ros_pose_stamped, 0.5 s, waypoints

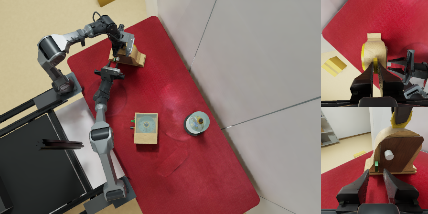R 269 298 72, 60 71 -37, 77 -64 0, 35. L 357 322 171, 13 -10 -99, -63 -77 -1, 9. Camera 283 -223 1397, 8 14 -99, 88 -48 0
right_pose: {position: {x: 0.2693, y: 0.2981, z: 0.0723}, orientation: {x: -0.751, y: -0.352, z: -0.507, w: 0.235}}
right_gripper: {position: 0.0353}
left_pose: {position: {x: 0.3565, y: 0.3217, z: 0.1710}, orientation: {x: 0.939, y: -0.335, z: 0.078, w: 0.024}}
left_gripper: {position: 0.0091}

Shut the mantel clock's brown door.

right_pose: {position: {x: 0.2787, y: 0.3115, z: 0.0581}, orientation: {x: -0.753, y: -0.355, z: -0.501, w: 0.237}}
right_gripper: {position: 0.0362}
left_pose: {position: {x: 0.3565, y: 0.3217, z: 0.1710}, orientation: {x: 0.937, y: -0.339, z: 0.079, w: 0.021}}
left_gripper: {position: 0.0000}
